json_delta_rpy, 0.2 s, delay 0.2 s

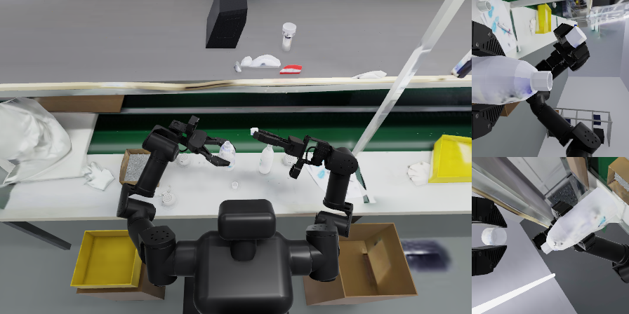R 441 -73 444, 27 95 17, -78 11 62, 27. L 404 25 344, -37 -91 -21, -93 37 1, 59. Camera -160 42 1263, 52 -3 -85, -3 -100 2

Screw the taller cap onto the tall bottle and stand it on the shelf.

{"right": {"position": {"x": -4.0, "y": 11.7, "z": 9.3}, "rotation": {"roll": 3.8, "pitch": -6.6, "yaw": 4.8}, "grip": 0.00}, "left": {"position": {"x": -2.3, "y": -8.2, "z": 9.5}, "rotation": {"roll": -0.7, "pitch": -0.3, "yaw": -3.6}, "grip": 0.17}}
